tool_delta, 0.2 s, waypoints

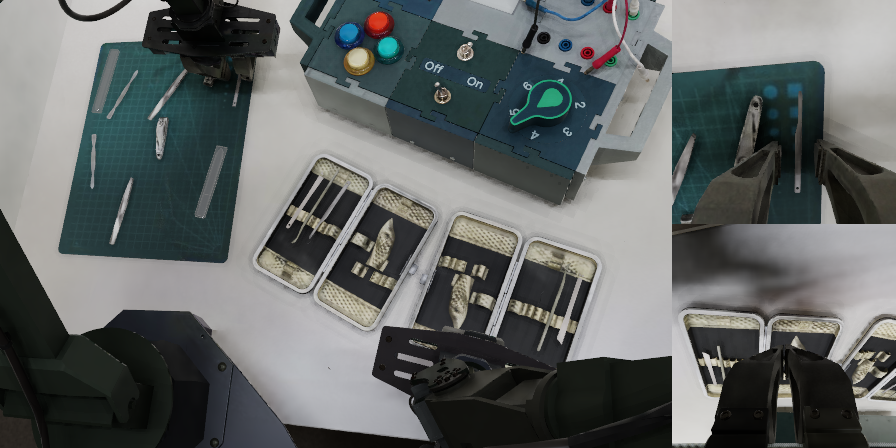R 5 660 71, 1 96 29, -96 -7 27, 0. L -256 698 418, 0 100 2, 99 0 -15, 21. Camera 712, -18 94 29, 98 18 0

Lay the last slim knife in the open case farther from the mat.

R500500500500500500500 L499500500500500500479
